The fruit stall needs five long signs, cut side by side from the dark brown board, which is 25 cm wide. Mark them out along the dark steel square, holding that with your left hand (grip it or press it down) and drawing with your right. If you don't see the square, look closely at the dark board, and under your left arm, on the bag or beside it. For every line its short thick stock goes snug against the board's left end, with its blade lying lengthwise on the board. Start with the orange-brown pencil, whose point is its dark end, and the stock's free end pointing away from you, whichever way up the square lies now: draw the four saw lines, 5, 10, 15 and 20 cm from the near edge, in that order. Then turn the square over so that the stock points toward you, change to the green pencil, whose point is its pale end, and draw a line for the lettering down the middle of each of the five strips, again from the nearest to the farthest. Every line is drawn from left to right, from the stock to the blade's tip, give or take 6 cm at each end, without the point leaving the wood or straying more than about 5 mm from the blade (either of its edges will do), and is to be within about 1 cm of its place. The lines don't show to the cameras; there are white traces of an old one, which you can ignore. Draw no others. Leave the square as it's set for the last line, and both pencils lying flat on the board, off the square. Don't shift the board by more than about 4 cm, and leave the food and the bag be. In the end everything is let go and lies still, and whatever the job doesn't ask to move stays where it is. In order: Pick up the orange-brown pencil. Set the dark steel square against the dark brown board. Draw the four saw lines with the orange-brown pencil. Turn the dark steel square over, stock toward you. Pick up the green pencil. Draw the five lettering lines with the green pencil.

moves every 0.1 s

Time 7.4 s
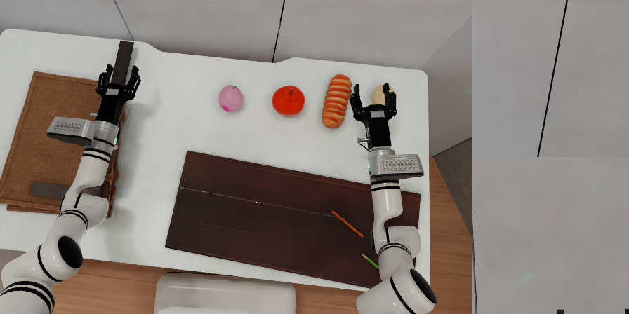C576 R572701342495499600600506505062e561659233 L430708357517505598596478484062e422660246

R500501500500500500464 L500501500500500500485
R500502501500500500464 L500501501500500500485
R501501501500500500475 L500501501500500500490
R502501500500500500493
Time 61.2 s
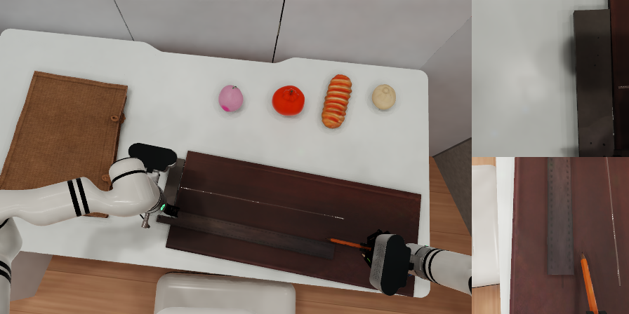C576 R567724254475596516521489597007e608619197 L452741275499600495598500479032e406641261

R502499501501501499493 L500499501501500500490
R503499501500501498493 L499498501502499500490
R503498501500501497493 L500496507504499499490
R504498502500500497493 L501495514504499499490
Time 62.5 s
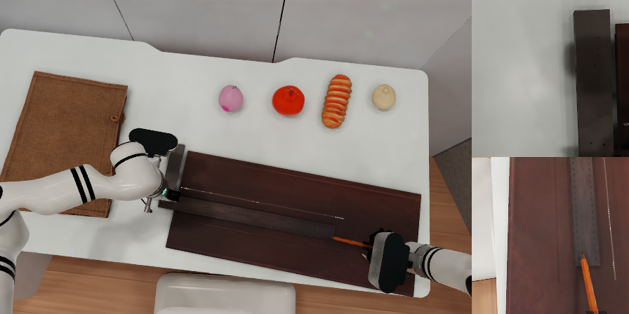C576 R569724255479596516522488597007e608619198 L453740284499600498598501481032e409639263

L504498505
L503499503
L502500502
hold
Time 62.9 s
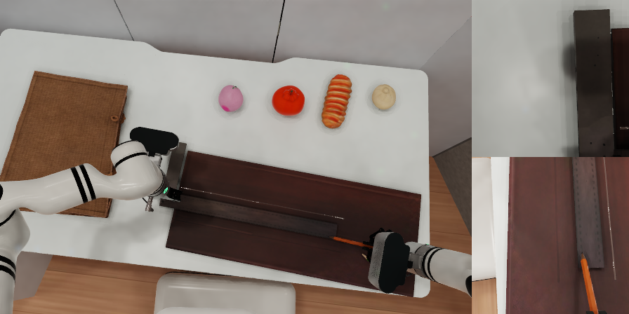C576 R569724255479596516522488597007e608619198 L454740285500600499598500481032e409639263

hold
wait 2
R501501500
R501503500 L501500501
R500503500 L502501502501501500490
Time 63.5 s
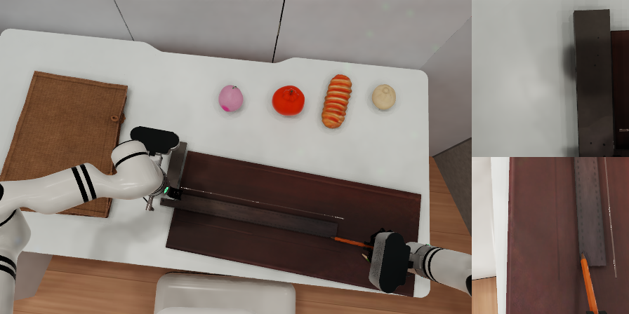C576 R569724254479597516522489597007e608619198 L454740286500600499598500481032e410639263

R499503500 L503502503
R499502500 L503503502
R499501500 L502503501
L502502500
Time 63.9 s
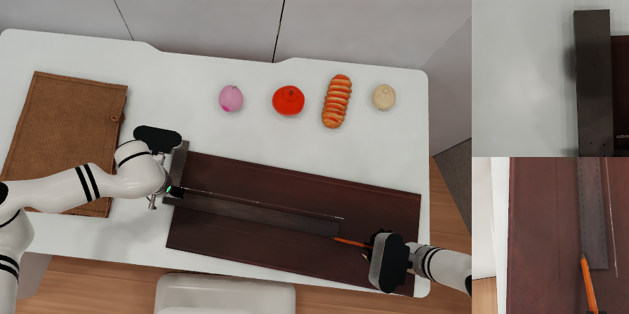C576 R569725254479597516522489597007e608620198 L456741286500600500598500481032e411640264

L501502499
hold
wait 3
R490500502
R481500503
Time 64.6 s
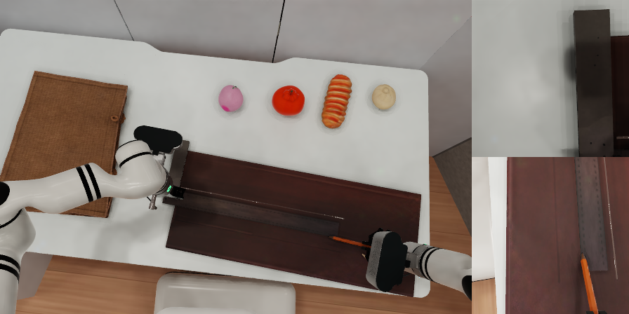C576 R567725255480597516523489597007e607621199 L456741287500600500598500481032e411640264

R459498507
R444497510
R428497514502497500493
R423498515502497500493
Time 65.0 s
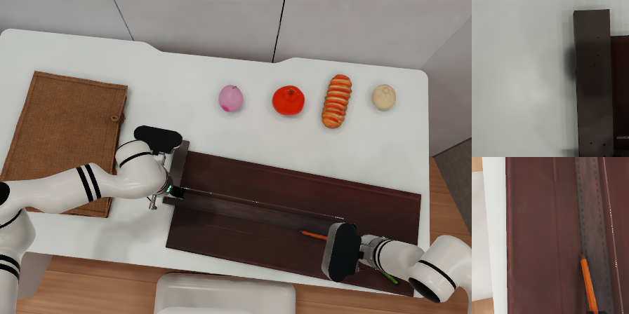C576 R547725259481597516525489596007e602632211 L456741287500600500598501481032e411640264

R418497517502497501493
R418497517501497502493
R418498515501497502493
R420499514
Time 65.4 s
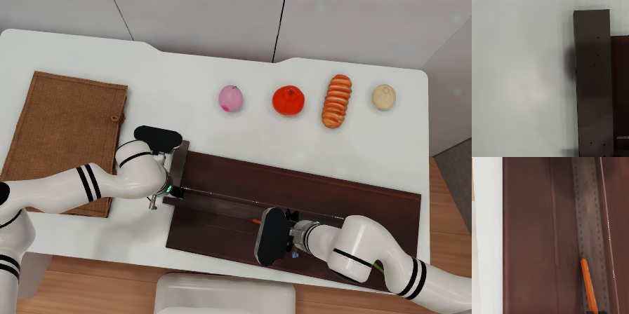C576 R517725266481597517524488596007e583647231 L456741287500600500598501481032e411640264

R419499513
R419498513
R431500509
R442501507
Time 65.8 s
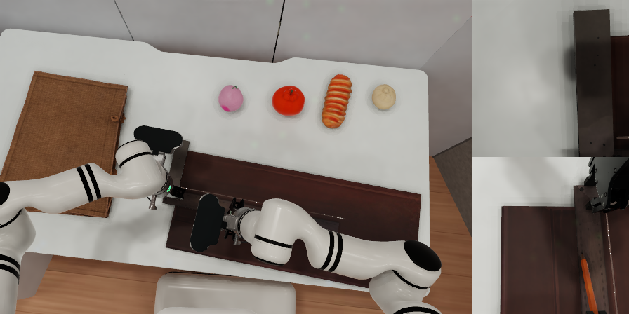C576 R490726272480597517523488597007e560651244 L456741287500600500598501481032e411640264

R465502504
R481501501e486491511
R495501500e497491509
R500499503
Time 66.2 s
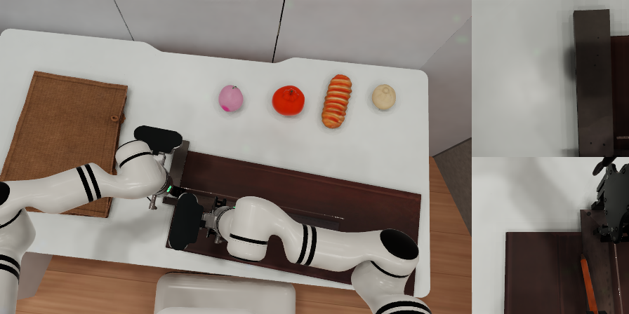C576 R482727272479596516522488597007e553650247 L456741287500600500598501481032e411640264

R501500503
hold
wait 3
R500501499
R500502498
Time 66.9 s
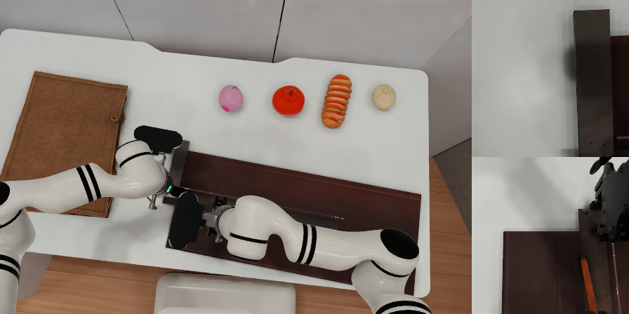C576 R483727272480596517522488597007e553649248 L456741287500600500598501481032e411640264

R500503498
R500504499e501494505
R500504499e501492507
R501502502
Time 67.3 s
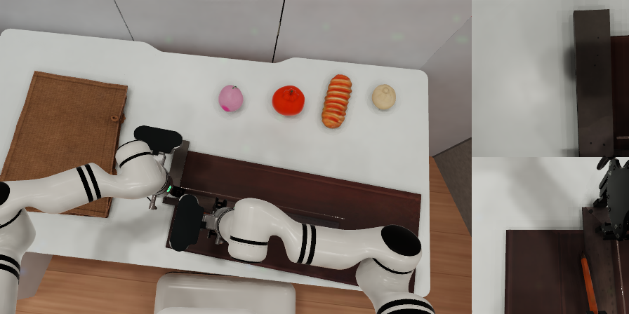C576 R483728272479596516522488597007e553648249 L456741287500600500598501480032e411640264

hold
hold
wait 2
R502501501
R504501500
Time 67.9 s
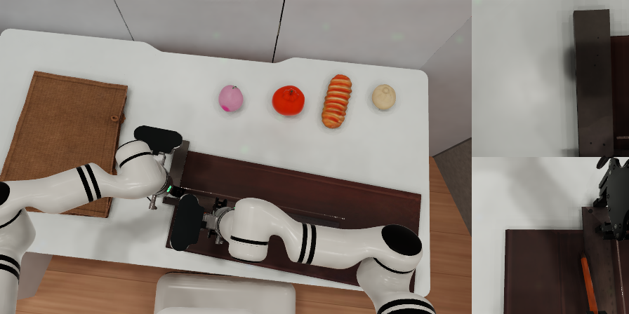C576 R483728272479596517522488597007e554648249 L456741287500600500598501480032e411640264

R511501499
R518501498e516495501
R526501497e524494499
R531500497
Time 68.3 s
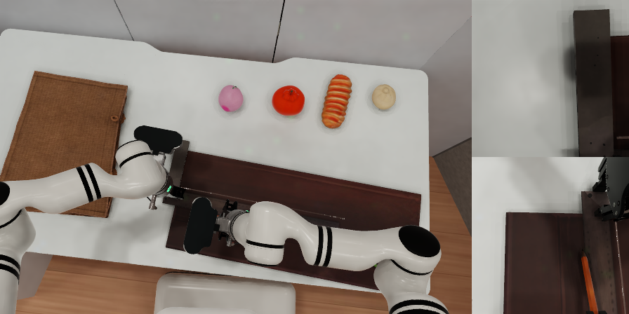C576 R490729270479596517522488597007e561646248 L456741287500600500598501480032e411640264

R534500496
R535500495
R536501494
R537501494
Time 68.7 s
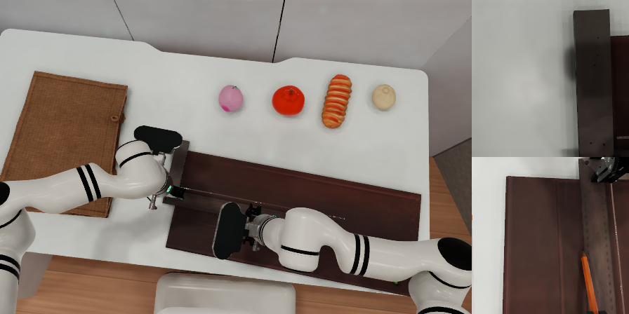C576 R503729268479596517522488597007e573645243 L456741287500600500598501480032e411640264

R537501494
R537500494
R536500493
R537501493
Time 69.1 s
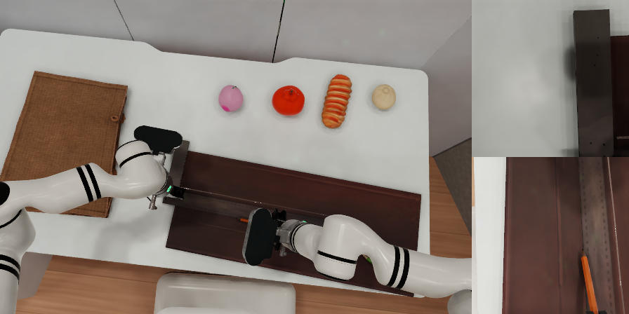C576 R514729266479596517522488597007e584642237 L456741287500600500598501480032e411640264

R537501493
R537501493
R537501493
R537501493
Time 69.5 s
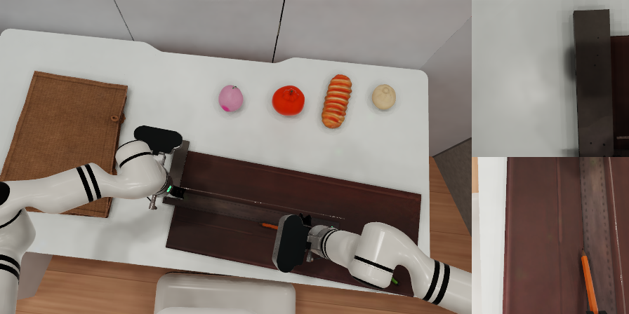C576 R528729263479596517522488597007e595636229 L456741287500600500598501480032e411640264

R537500493
R537500493
R537500494
R537500494
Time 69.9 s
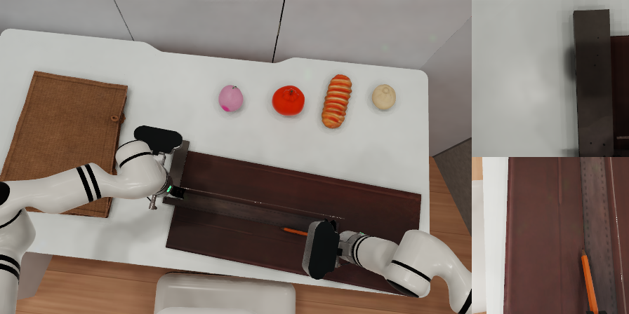C576 R543729260479596517521488597007e603627219 L456741287500600500598501480032e411640264

R538501494e513482477
R537501493e511482478
R537501492
R537500493
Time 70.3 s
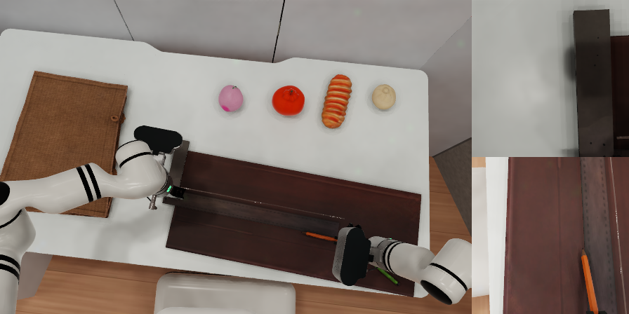C576 R554729258479596517521488597007e607620212 L456741287500600500598501480032e411640264

R538500493
R537500494
R532498494
R526495495
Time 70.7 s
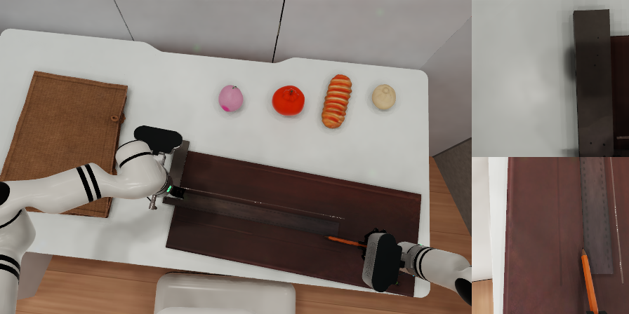C576 R569729255479596517521488597007e609612208 L456741287499600500598501480032e411640264

R515493499 L499499499
R508491504 L498498499
R502493513 L498497503
R500496519500501500493 L498496507
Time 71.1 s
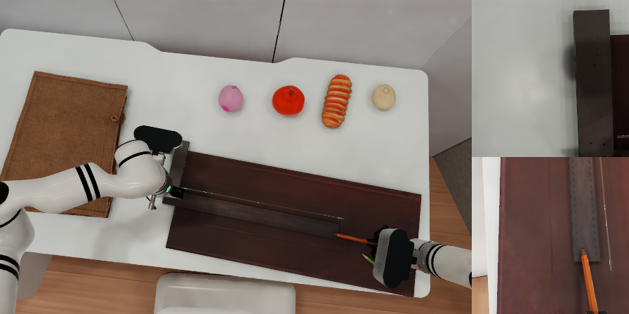C576 R572727256480596517523488597007e609609208 L455741286500600500598500480032e411640264

R498498522500502500493 L501497518
R496499522 L502497527
R497499517 L505498528
R497499511 L505499524
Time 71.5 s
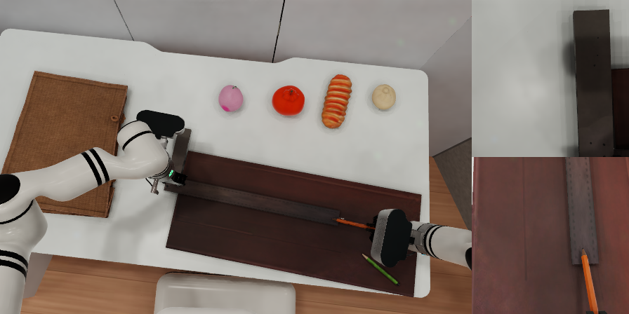C576 R572726265480596517524488596007e608611213 L456741295500600500598500480032e416638266

R498500504 L505501514
R498500501 L504501507
R498500500 L503501502
L502500502
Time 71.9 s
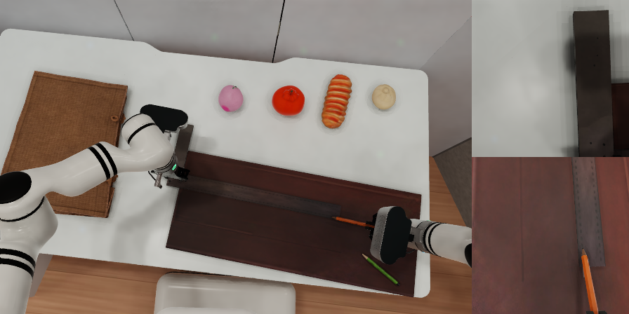C576 R572726266480596517524488596007e608611213 L458741298499600500598501480032e419638267

L502500502
L502499502
L502499502
L502499502
L501499502
L501499502
L502499502
L502499502
L502499502
L502499502
L501499502
L502499502
L502499502
R491500501 L501499502
